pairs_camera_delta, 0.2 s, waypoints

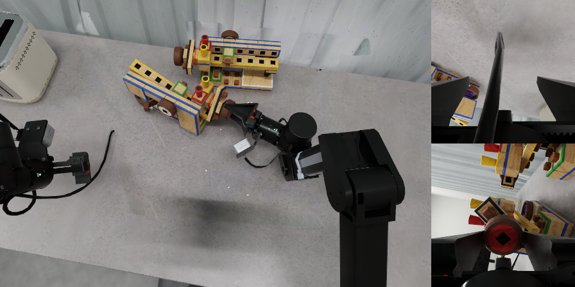R 36 -86 711, -87 -45 18, 9 21 97, 51. L -323 53 599, 5 -4 100, -99 10 5, 92. Camera 757, 0 -37 -93

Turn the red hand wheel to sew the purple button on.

R: position x=+0 y=+0 z=-1 rotation rx=+26.4 ry=+14.1 rz=-5.0 grip=-40 | L: position x=+0 y=+0 z=+0 rotation rx=+0.1 ry=+0.0 rz=+0.0 grip=+1
